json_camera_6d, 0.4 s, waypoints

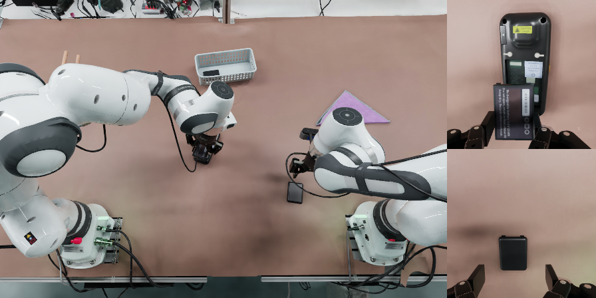R 297 102 956, -2 53 85, 99 11 -5, 76. L -89 11 1032, -24 51 82, 93 37 3, 49. Camera 1036, 0 -35 -94
{"right": {"position": [0.297, 0.102, 0.956], "rotation": [0.122, -0.839, 0.530, 0.992, 0.112, -0.051], "gripper": 0.076}, "left": {"position": [-0.089, 0.011, 1.032], "rotation": [0.292, -0.772, 0.565, 0.927, 0.375, 0.034], "gripper": 0.049}}

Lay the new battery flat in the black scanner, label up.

{"right": {"position": [0.283, 0.135, 0.976], "rotation": [0.146, -0.832, 0.534, 0.989, 0.137, -0.057], "gripper": 0.076}, "left": {"position": [-0.080, 0.004, 1.040], "rotation": [0.294, -0.787, 0.542, 0.928, 0.372, 0.037], "gripper": 0.009}}
